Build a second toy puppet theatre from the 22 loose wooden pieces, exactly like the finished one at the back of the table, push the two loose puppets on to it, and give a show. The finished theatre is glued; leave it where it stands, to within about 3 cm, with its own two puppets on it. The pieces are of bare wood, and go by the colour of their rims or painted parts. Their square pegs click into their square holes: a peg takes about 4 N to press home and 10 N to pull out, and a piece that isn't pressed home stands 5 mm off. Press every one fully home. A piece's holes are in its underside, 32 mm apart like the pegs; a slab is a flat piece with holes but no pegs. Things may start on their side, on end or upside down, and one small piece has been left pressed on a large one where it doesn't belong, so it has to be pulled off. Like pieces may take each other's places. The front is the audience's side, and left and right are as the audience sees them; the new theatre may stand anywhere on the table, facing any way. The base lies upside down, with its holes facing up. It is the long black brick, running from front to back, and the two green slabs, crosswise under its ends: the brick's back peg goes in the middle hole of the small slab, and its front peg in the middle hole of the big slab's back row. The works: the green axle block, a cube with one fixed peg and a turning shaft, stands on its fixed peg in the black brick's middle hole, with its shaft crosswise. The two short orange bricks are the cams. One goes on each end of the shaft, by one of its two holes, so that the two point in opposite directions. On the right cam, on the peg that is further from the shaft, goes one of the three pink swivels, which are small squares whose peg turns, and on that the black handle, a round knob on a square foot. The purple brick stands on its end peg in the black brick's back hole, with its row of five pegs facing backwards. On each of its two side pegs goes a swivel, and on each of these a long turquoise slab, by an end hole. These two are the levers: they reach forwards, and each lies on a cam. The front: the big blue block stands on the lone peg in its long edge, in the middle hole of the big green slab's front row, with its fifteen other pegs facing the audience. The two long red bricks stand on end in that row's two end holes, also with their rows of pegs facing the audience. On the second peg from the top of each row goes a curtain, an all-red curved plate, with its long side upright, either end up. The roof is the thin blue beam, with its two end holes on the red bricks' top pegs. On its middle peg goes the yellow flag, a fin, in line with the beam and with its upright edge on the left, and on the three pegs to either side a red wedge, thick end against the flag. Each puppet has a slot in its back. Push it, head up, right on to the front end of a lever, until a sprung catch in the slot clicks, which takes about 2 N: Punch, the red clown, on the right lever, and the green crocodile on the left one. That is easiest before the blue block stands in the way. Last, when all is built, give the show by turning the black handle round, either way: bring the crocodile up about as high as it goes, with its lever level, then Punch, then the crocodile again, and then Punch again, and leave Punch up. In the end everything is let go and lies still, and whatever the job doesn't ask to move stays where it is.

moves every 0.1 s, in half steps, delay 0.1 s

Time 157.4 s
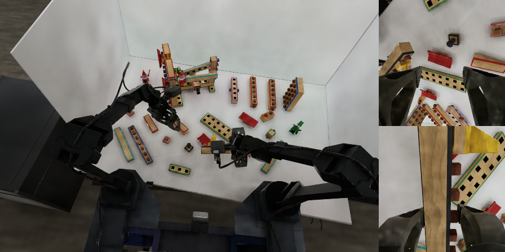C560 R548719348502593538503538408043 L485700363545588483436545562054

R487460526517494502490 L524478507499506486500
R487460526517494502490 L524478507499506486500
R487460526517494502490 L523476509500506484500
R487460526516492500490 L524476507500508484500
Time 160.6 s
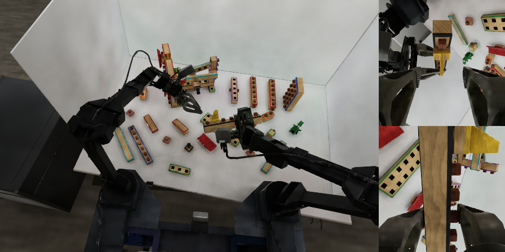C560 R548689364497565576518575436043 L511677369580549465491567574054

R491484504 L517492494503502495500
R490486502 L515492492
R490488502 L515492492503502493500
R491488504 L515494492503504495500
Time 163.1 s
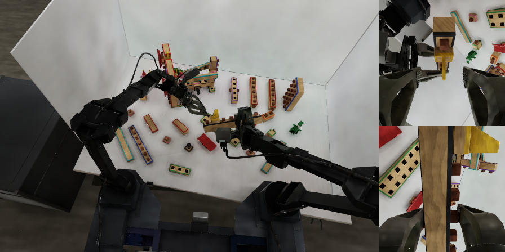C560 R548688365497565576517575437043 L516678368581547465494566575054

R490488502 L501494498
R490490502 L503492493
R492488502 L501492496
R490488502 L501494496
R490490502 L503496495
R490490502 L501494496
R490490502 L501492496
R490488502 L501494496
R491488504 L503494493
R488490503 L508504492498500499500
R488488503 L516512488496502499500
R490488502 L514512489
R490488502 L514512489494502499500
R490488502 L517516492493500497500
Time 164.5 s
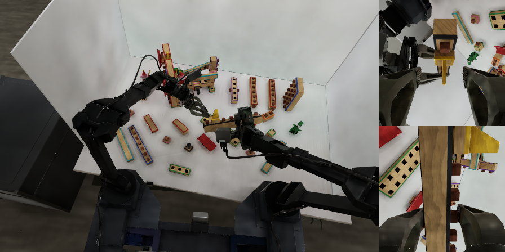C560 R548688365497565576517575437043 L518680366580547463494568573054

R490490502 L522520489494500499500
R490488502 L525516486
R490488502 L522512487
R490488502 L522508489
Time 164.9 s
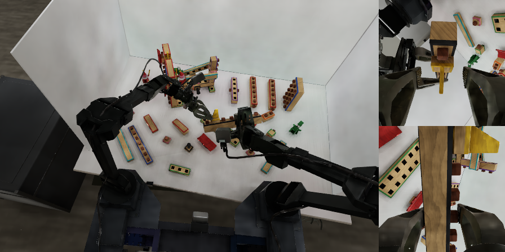C560 R548688365497565576517575437043 L522683365580546462494570571054

R490488502 L520510487
R490490502 L520510489
R490488502 L514506491
R490488502 L512506491
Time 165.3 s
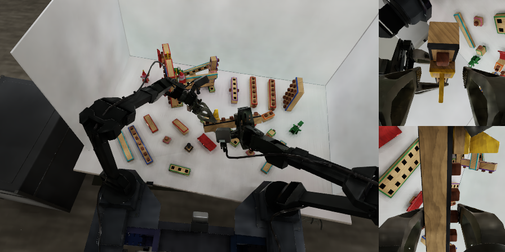C560 R548688365497565576517575437043 L525685363580546462494570571054

R490490502 L512506491
R490488502 L512508491
R490488502 L512506491
R490488502 L512506491
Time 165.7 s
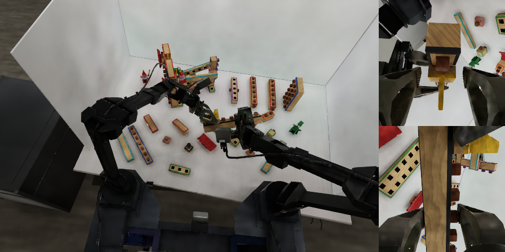C560 R548688365497565576517575437043 L527686363580546462494570571054

R491488504 L508504492
R490490502 L507500494
R492488502 L507502494
R490488502 L508502492
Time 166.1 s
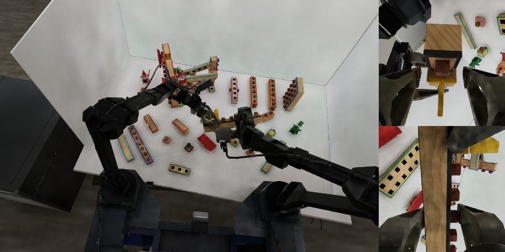C560 R548688365497565576517575437043 L529687362580546462494570571054

R490490502 L510502491
R491488504 L508504492
R488488503 L510504491
R490490502 L509502494
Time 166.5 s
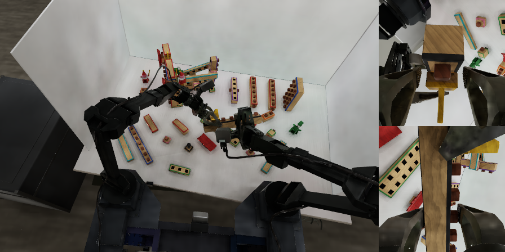C560 R548688365497565576517575437043 L530688361580546462494570571054

R488488503 L507502494
R490490502 L507502494
R492490502 L507502494
R490488502 L508504492
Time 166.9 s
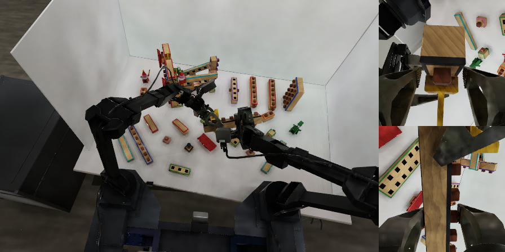C560 R548688365497565576517575437043 L531689361580546462494570571054

R490488502 L507502494
R490490502 L503498493
R490490502
R490488502
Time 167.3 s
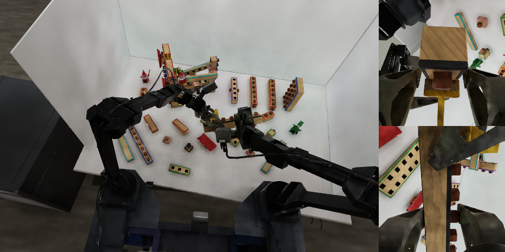C560 R548688365497565576517575437043 L532689360580546462494570571054

R490490502
R490488502
R490488502
R490488502
R490490502
R490490502
R490490502
R490490502
R490490502
R490488502
R488488503
R490488502
R492490502
R490490502
R490488502
R490488502
R490490502
R491488504
R490488502
R492490502
R490488502
R490490502
R492488502 L500500502502500500460
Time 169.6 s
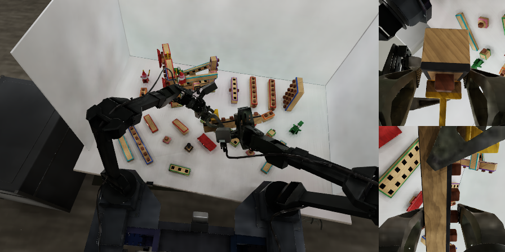C560 R548688365497565576517575437043 L532689359580545462495570571054

R490490502 L500500502502500500460
R490490502 L500500502500498500460
R491488504 L500498500500500500469
R490488502 L502498500500500500469
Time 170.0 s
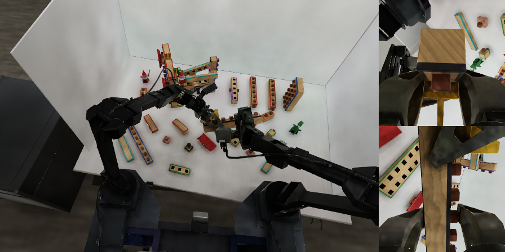C560 R548688364496565576517576437043 L532689360580546462494569572032

R492490502 L500500500500500500469
R493490504
R490488502
R492490502
R490490502
R490490502
R492490502
R490490502
R492490502
R493490504
R493490504
R491488504
R490490502
R493490504
R491488504
R493488504
R492490502
R492490502
R492490502
R491488504
R493490504
R490488502
R492490502
R490490502
R491490504
R492490502
R490490502500498502525
R493490504500498502525
R491488504502498501521
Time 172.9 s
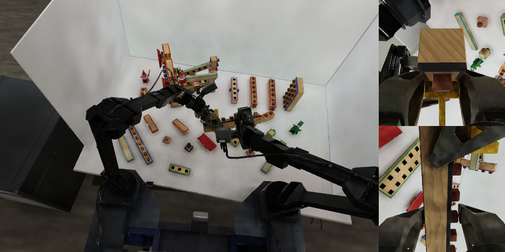C560 R548688364496565576518575436054 L532689360580546462495569572031

R491488504
R493488506
R493490504
R493490504
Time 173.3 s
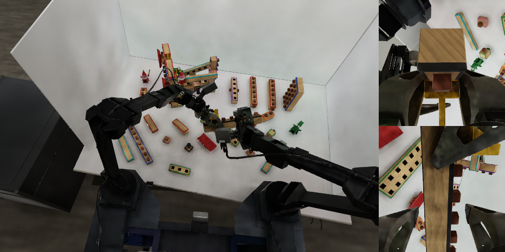C560 R548688364496565576518575437066 L532689360580546462495569572031

R495488503
R493490504
R495482495
R495474487
R495468479
R491470478
R492466481
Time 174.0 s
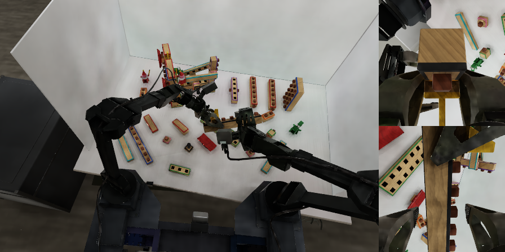C560 R549686362496565576518575437066 L532689360581546462495569572031

R492462485
R493458487
R493458489
R492464492
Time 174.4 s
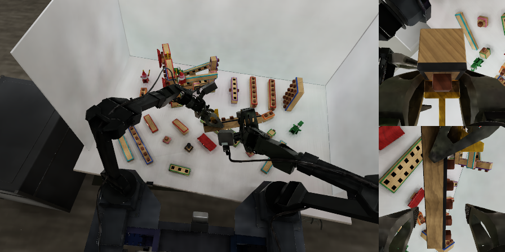C560 R549681359496565576518575437066 L532689360581546462495569572031

R498466499501504504500 L504506499502502500490
R503464503499508506500 L508510500504504499490
R509460504497510507500 L510514500506506501490
R512460506497512507500 L516510496510506500490
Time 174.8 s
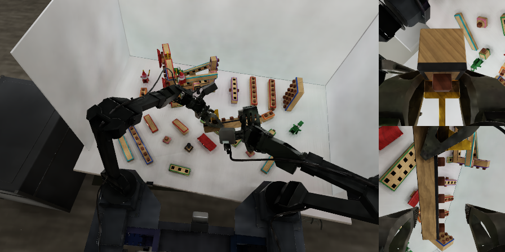C560 R550677357497566575515575435066 L533690360580546462495569572031

R514462507499512506500 L516506500512506497490
R514474507497514507500 L519514495512508497490
R518482508496516509500 L522518497514510499490
R521486510496518509500 L523522495516512498490
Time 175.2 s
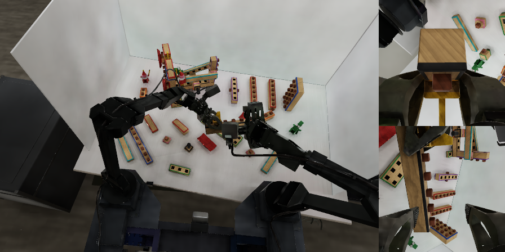C560 R553673358501568574508573432066 L535693359579548462498565576031

R523490509496520509500 L523524493516514498490
R518490506497516507500 L520518497514510499490
R516490507498516509500 L521518493514512497490
R516494507496516509500 L521520493516512496490
